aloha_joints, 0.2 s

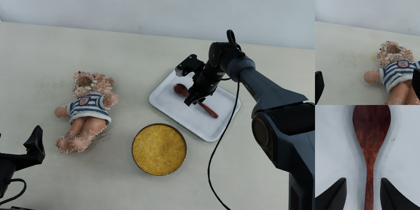R joints 24 132 -105 11 61 -38, 439 -89 47, 7 16 -98, 82 -57 -3, 35. L joints 3 1 -1 12 18 -19, 181 326 187, 96 16 -23, 19 -98 11, 100. Camera 4 -25 677, 52 8 -85, 15 -99 0
[0.059, 0.017, -0.017, 0.216, 0.316, -0.340, 1.00, 0.424, 2.300, -1.841, 0.195, 1.066, -0.659, 0.35]

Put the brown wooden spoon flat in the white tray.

[0.059, 0.017, -0.017, 0.216, 0.316, -0.340, 1.00, 0.425, 2.314, -1.816, 0.204, 1.023, -0.667, 0.35]
